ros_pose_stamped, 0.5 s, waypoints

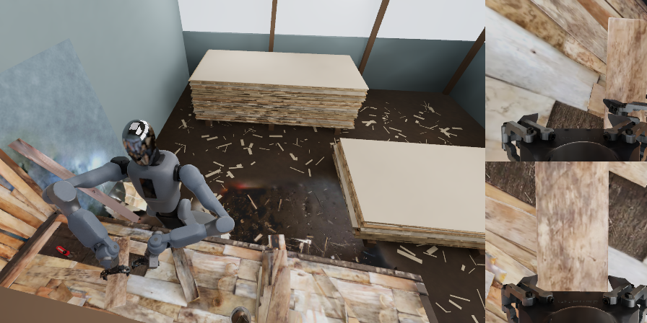R 468 -146 83, 12 -15 -98, -37 91 -19, 102. L 411 -16 105, 15 -47 -87, 31 -81 50, 103. Camera 855 617 1481, -71 -9 -70, -12 99 0
right_pose: {position: {x: 0.4684, y: -0.1461, z: 0.0835}, orientation: {x: -0.193, y: 0.976, z: -0.088, w: 0.042}}
right_gripper: {position: 0.1021}
left_pose: {position: {x: 0.4107, y: -0.0162, z: 0.1047}, orientation: {x: 0.951, y: 0.172, z: 0.034, w: 0.254}}
left_gripper: {position: 0.1032}

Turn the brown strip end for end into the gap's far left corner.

right_pose: {position: {x: 0.4682, y: -0.1461, z: 0.0833}, orientation: {x: -0.192, y: 0.977, z: -0.087, w: 0.043}}
right_gripper: {position: 0.0914}
left_pose: {position: {x: 0.5360, y: -0.0262, z: 0.1137}, orientation: {x: 0.952, y: 0.158, z: -0.050, w: 0.256}}
